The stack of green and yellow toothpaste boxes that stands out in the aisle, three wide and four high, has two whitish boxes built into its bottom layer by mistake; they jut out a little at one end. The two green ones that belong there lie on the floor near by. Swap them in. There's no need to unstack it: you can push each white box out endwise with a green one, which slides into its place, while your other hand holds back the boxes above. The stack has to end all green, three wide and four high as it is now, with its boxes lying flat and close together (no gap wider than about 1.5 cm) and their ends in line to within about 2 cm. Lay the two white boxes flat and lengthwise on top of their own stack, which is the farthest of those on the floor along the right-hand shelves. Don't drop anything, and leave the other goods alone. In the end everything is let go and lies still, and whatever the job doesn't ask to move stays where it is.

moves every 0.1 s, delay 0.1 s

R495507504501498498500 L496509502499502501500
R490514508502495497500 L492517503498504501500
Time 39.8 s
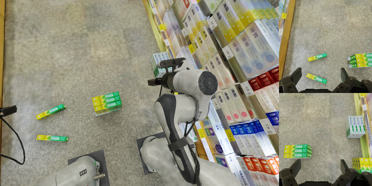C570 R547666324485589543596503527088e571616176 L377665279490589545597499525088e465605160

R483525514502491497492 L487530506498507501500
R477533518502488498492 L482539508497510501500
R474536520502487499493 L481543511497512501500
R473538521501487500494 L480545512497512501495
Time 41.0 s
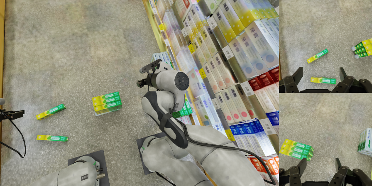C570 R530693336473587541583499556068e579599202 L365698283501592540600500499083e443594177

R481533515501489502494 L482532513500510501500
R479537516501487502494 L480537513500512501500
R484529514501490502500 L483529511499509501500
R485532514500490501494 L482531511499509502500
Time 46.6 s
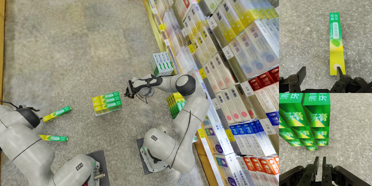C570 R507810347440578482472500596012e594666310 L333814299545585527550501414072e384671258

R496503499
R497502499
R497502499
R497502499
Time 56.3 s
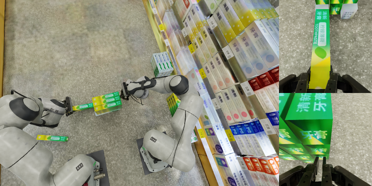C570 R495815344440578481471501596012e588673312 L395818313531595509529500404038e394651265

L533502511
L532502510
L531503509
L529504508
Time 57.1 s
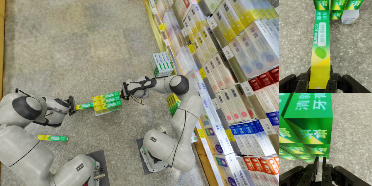C570 R495815344440578481471501596012e588673312 L400817315530595509529500404038e395651267

L530509509502499493490
L529509508502499493490
L527509508501499493490
L526509507501499494490
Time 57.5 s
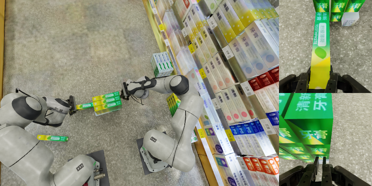C570 R495815344440578481471501596012e588673312 L401817315531595510529500404038e395651266

L525509507501500494490
L524509507501500494490
L523509507501500494490
L523510507501500494490
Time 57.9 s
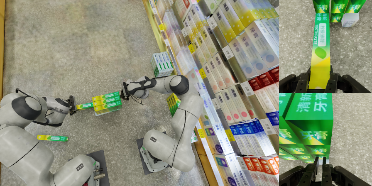C570 R495815343440578481471501596012e588673312 L402817315531595510529500404038e395651266

L523510507501500494490
L523510507501500494490
L528513508502500492490
L532516509503500490490
L537520510503500487490
L541523512504500485490
L544525515505501485490
L545526518506501485490
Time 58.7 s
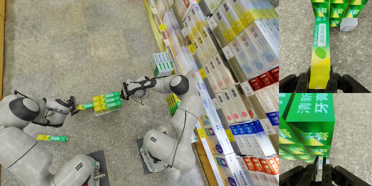C570 R495814344440578481471500596012e588672312 L406819315536593511531499405038e393653265

L549523520505501487490
L552519522505501489490
L553515522504501491490
L553512522504501493490
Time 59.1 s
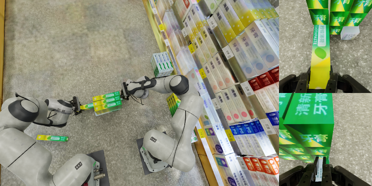C570 R495814344440578481470500596012e588672312 L414823317543589513531499405038e391659264

L551511521503501494490
L550510521503501495490
L548510519502500496490
L546510518502500496490
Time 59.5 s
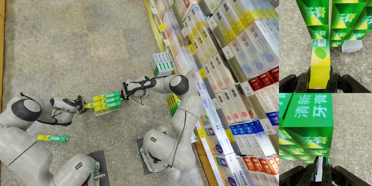C570 R495814344440578481470500596012e588672312 L424823321546588514529499404038e392662266

L532510513501499496490
L518510509501499496490
L512510507501499496517
L511509507501499496517
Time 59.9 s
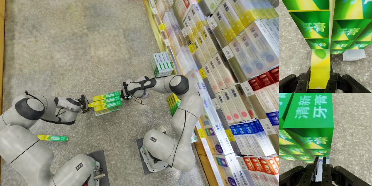C570 R495814344440578481470500596012e588672312 L429824322546588514529500404038e394663268

L511509507501499496517
L510509507501499496511
L506511506501498497500
R502501501 L504511505501498498500
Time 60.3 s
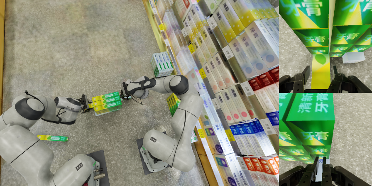C570 R494815343440578481470500595012e588672312 L431823323548587513528499404054e394663268

R502501501 L503511505501498498500
R502501501 L503511505501498498500
R502501501 L503511505501498498500
R502501501 L503511505501498498500
R501501502 L503511505501498498500
L493512503502498496500
L482511499503499495500
L468509494503500494500
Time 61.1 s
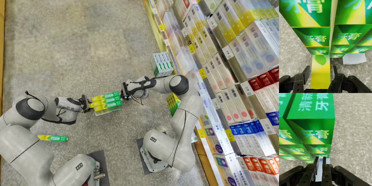C570 R495815343440578481470501596012e588672312 L431825323549586514530499405054e393664267

L457507488503500493500
L451505485503501492500e468512467
L454504485503501493500e470513467
L459505486503501494500
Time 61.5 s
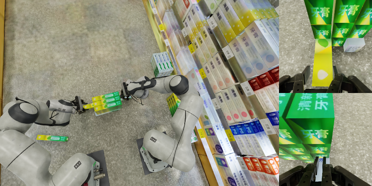C570 R495815343440578481471501596012e588673312 L420826320555582517531499405054e387667261

L475506490502501496460
L489507494501502498460
L499506497501503500460
L502506499500504501476
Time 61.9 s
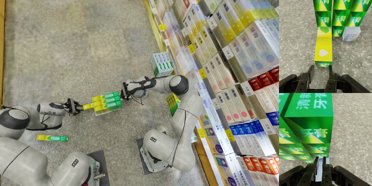C570 R495815344440578481471500596012e588673312 L411826317559578520533499405028e381669254

L502505499500504501492
L500504500500504501500
L500504499500503501500
L499504498500503501500
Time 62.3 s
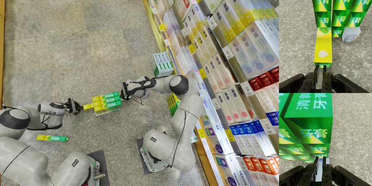C570 R495815344440578481471500596012e588673312 L412826318559578519532499405012e381669254

L499504498500503501500
L499504498500503501500
L499504498500503501500
L499504498500503501500
L505504499500503501500
L510503500
L516502502
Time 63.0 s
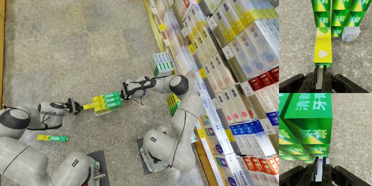C570 R495815344440578481471500596012e588673312 L412826318559578519531500405012e381670254

L522502503500501500500
L529501505e502506502
L534500506500500499500
L543499508
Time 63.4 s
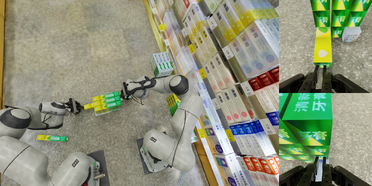C570 R495815344440578481471500596012e588673312 L413827319559579519529501404012e382670255

R500500497 L549497509500499497500
R499500497 L544496506
R499500497 L542496506
R499500497 L539495505
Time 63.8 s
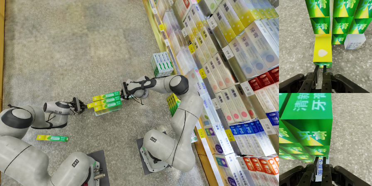C570 R495815344440578482471500596012e588673312 L420828321559578520529502404012e382673256

R499500497 L537494505498499498500
R499499497 L535493504498499498500
R499499497 L533493503498499498500
R499499497 L531494502498499498500
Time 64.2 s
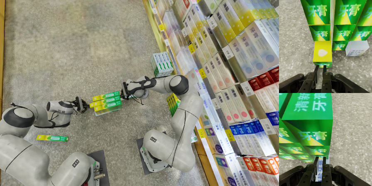C570 R495815344440578481471500596012e588673312 L425828323560578520529502404012e383673257

R499499497 L531494502498499498500
R499499497 L531494502498499498500
R499499498 L531494502498498498500
R499499498 L529495501498498498500
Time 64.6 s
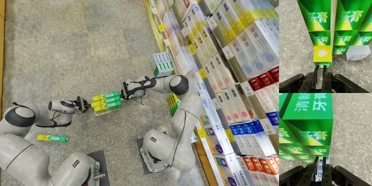C570 R495815344440578481471500596012e588673312 L428827324560578520529502404012e384674258

R499499498 L526495500498498498500
L523495499498498498500
L522495499498498498500
L521495499498499498500
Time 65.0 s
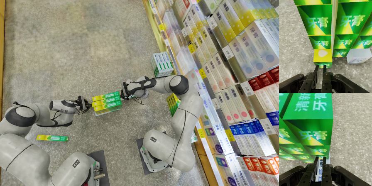C570 R495815344440578481471501596012e588673312 L430827324560578520529502404012e384674259

L520495498
L520495498
L520495498
L520495498
L525495500
L530495502
L535496503498498499500
L539496505498498499500
L541496505498498498500
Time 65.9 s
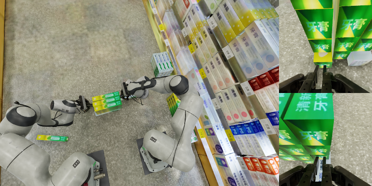C570 R495815343440577481471501596012e588673312 L432827325560578520529502404012e385674259

L540495505498498498500
L533495502498498498500
L527495500498498498500
R504500502501500499500 L514490496497498499504
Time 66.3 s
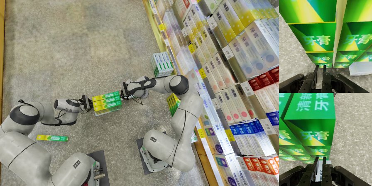C570 R495815343440577481471501596012e588673312 L437827327560578520529502404012e387675261

R508500503 L503485493497498500500
R510499503501500497507 L490478489497498501514
R512499504502500497507 L478470485496498502510
R514499505502500496507 L466464481496498503509
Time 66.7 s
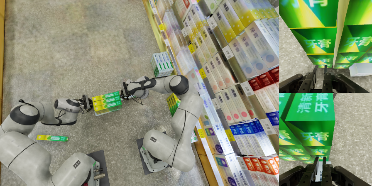C570 R495815343440577481471501596016e588673312 L437827327559578520529502404021e387674261

R514499504502500496500 L470468480496498502500
R516500504501500496500 L468468474495499502509
R517500504501500496500 L467470470495500503509
R518501504501500495500 L464470468495500503508
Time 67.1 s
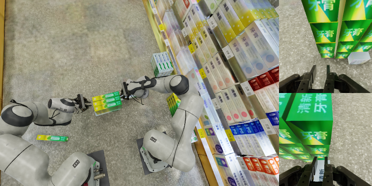C570 R496814344440578482471500596019e588672312 L427821326557579520529503404031e384667258

R516501503501500495500 L472473472496500503500
R518500503501500495509 L471475468496502502505
R519500504502500494509 L470478463497503502505
R521500505502499494509 L467480458497505502500
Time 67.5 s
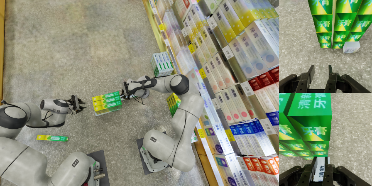C570 R497814345441579482471500596024e588671312 L417816321556581519530501405037e382660255

R519500504502499494500 L473483463498505502500
R520500505502499494506 L473483462498505501500
R520501505502499494506 L472483461498506501500
R521501505502499493505 L468483458498507501500
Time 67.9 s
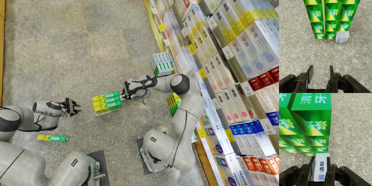C570 R500814346443580483471500596032e588669312 L408814313555582516527501404040e380656251

R519501505502499493500 L474484464499506501500e493478480
R519501505502499493506 L473484464499505502507e492479477
R520500505502499493506 L472484463499505501507
R521500506503499493506 L470485459499506501507
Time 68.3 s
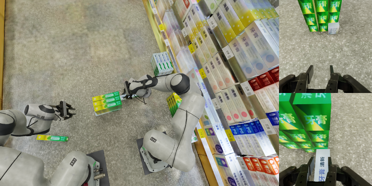C570 R503813346445582483471501596038e588667312 L399813305555582513522501402044e378653246

R519501506503499494500 L476486464499505501500
R520501506503499493505 L473486465499505502500
R520501506502499493505 L472487465499506502500
R521500506502499493505e497489500 L468488462499507502500e493486477
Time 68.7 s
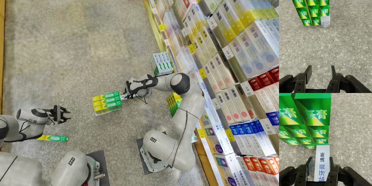C570 R506813347447583484471500596043e588665312 L390812296556582511518501402047e375651241

R519500506502499493500e498490500 L474489468499506501500e493489478
R519500506502499494506 L471490469499505501508
R520500505502500494506 L468492468499504500508
R522499505502500494505 L465493467499505501507
